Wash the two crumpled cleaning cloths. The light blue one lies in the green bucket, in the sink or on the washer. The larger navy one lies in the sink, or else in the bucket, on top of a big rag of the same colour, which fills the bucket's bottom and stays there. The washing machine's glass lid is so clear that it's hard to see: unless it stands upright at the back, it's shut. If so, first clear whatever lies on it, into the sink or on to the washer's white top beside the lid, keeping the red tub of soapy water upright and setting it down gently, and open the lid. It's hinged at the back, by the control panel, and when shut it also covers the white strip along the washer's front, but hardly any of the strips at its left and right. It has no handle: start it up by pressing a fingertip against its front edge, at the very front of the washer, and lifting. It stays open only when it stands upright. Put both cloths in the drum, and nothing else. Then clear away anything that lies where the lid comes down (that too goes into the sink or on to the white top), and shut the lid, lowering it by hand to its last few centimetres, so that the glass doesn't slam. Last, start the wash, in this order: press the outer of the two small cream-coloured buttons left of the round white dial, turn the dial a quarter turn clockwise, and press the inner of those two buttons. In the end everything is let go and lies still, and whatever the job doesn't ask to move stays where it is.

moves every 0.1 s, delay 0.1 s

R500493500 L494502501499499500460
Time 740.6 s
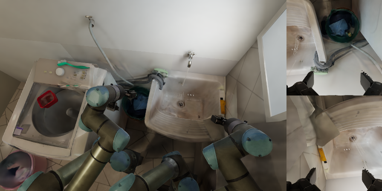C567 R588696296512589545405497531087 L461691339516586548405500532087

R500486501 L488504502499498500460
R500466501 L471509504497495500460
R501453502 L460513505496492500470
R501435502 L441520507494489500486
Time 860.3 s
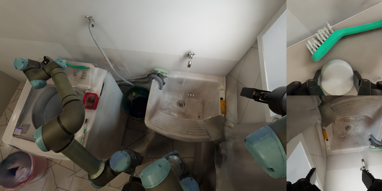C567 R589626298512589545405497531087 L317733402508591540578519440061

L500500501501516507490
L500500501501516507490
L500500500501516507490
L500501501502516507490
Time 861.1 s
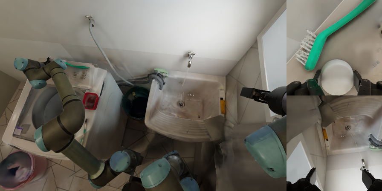C567 R589626298512589545405497531087 L317733402508592540554530421061

L500501501500500500526
L500501501500500500526
L500500501500500500526
L501501500500500500521
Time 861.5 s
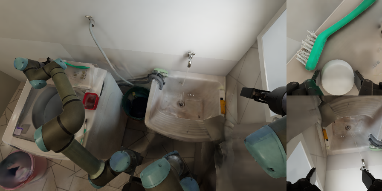C567 R589626298512589545405497531087 L316733403507591540554530421080

L501502500500500500507
L501503499
hold
hold
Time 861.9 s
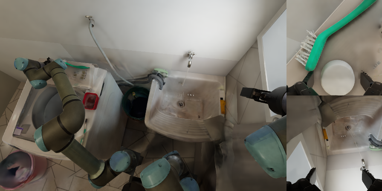C567 R589626298512589545405497531087 L317734403508591540554530421087

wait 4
L499495498
L499490496
L498480492
L497472489
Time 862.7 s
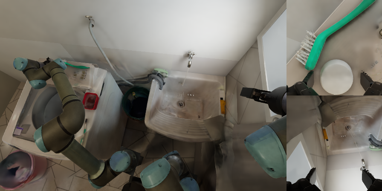C567 R589626298512589545405497531087 L317731401508591540554530421087

L497474489
L497481492
L498491496
L499495499
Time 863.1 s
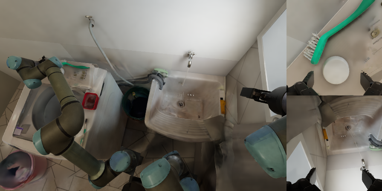C567 R589626298512589545405497531087 L316723398508591540554530421087

hold
hold
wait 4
L496499500500502503460
L492499499500504506460
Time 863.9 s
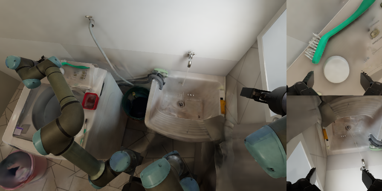C567 R589626298512589545405497531087 L316723398507591540553530421087

L482497499499510514460
L475496499499514520460
L468496499499519526460
L466496499499520528460
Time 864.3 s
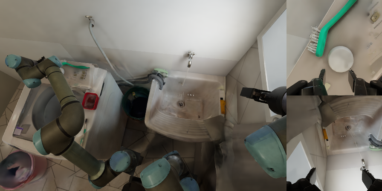C567 R589626298512589545405497531087 L307721398493592539532539414033

L465496499498521529467
L465496500498520528483
L470504502499517524493
L475510505499515521500
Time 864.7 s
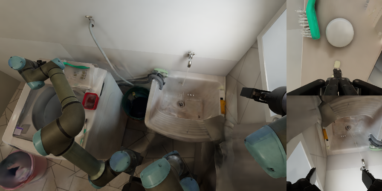C567 R589626298512589545405497531087 L295720398471586542495542410000

L487524509499508512500
L496534514499504505500
L503535513
L502527510
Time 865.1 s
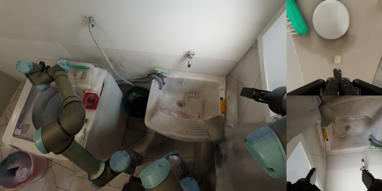C567 R589626298512589545405497531087 L291728402465583544483541410000

L501516505
L501512503
L501507501
L501507501
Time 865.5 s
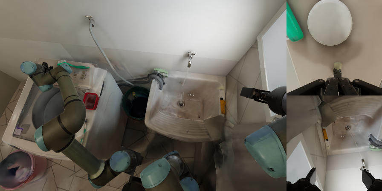C567 R589626298512589545405497531087 L292731403465583544483541410000

L500506501
L500507501
L500507501
L501506502
